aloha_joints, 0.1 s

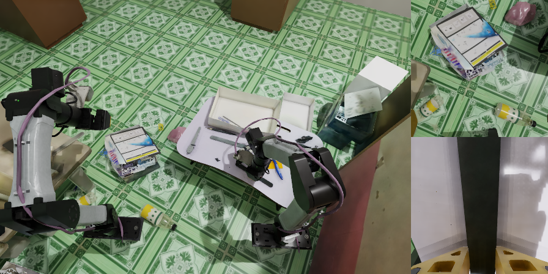R joints 19 96 49 -45 1 -38, 237 -233 12, -3 -2 -100, 84 -55 -1, 17. L joints 12 77 97 -83 6 11, 274 351 310, 45 -2 -89, -2 -100 1, 94. Camera -127 -47 896, 52 3 -85, 5 -100 -1
[0.214, 1.344, 1.687, -1.456, 0.109, 0.200, 1.00, 0.329, 1.669, 0.848, -0.779, 0.012, -0.665, 0.18]

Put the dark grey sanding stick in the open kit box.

[0.214, 1.344, 1.687, -1.456, 0.109, 0.200, 1.00, 0.330, 1.604, 0.930, -0.913, 0.004, -0.656, 0.00]
